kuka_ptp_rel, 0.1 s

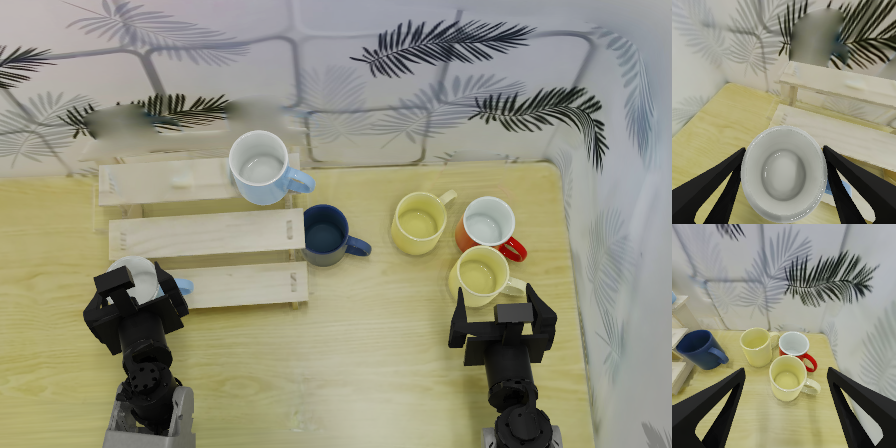R joints 32 -4 -3 125 -3 -27 0, 436 -258 206, 92 -2 -40, -1 -100 3, 89. L joints -21 4 -6 -118 18 35 -33, 487 246 174, 80 28 -53, 33 -94 0, 81. Camera 252 -27 1292, 26 -2 -96, -5 -100 0

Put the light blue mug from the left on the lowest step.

R: GRIP(89.2)
L: PTP_REL {A1 0.11, A2 -0.10, A3 -0.05, A4 0.52, A5 -0.23, A6 -0.48, A7 -0.17}
L: GRIP(65.4)
